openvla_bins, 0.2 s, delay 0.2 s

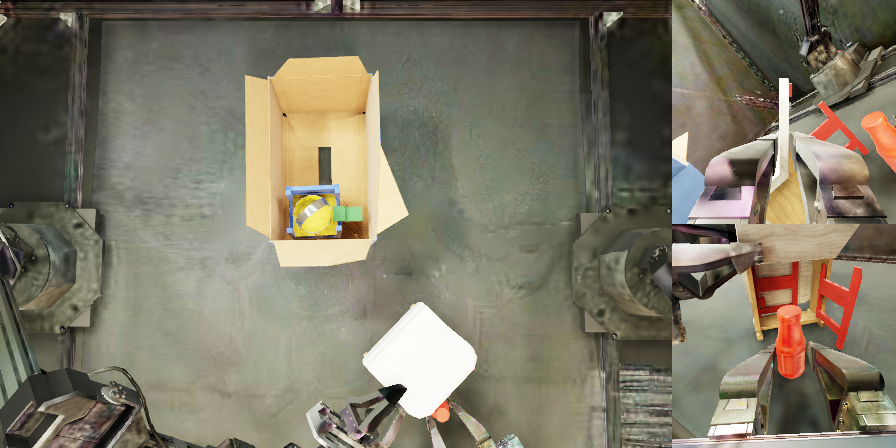R 154 277 778, -49 -84 23, 87 -50 3, 28. L 88 228 702, 79 -61 -9, 54 61 58, 7. Camera 848, -1 -10 -99

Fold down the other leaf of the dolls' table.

125 121 128 126 127 128 0 129 129 129 128 128 128 17
